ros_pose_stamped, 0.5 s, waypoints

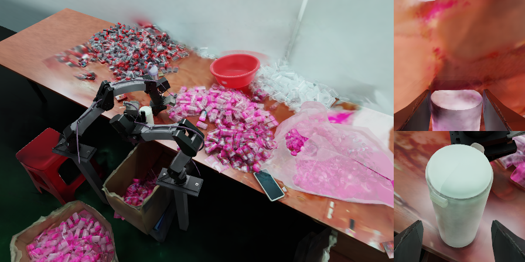R 171 -43 211, 96 22 -18, 23 -97 1, 49. L 390 -8 15, 6 -17 -98, -93 -36 0, 36. Camera -550 -580 1155, 60 19 -78, 31 -95 0
right_pose: {position: {x: 0.1714, y: -0.0427, z: 0.2115}, orientation: {x: -0.761, y: -0.091, z: -0.639, w: 0.068}}
right_gripper: {position: 0.0489}
left_pose: {position: {x: 0.3901, y: -0.0083, z: 0.0148}, orientation: {x: 0.820, y: -0.564, z: 0.075, w: 0.054}}
left_gripper: {position: 0.0365}

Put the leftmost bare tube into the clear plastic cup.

right_pose: {position: {x: 0.1715, y: -0.0428, z: 0.2115}, orientation: {x: -0.761, y: -0.091, z: -0.639, w: 0.067}}
right_gripper: {position: 0.0502}
left_pose: {position: {x: 0.3914, y: 0.0015, z: 0.0610}, orientation: {x: 0.813, y: -0.563, z: 0.131, w: 0.075}}
left_gripper: {position: 0.0302}
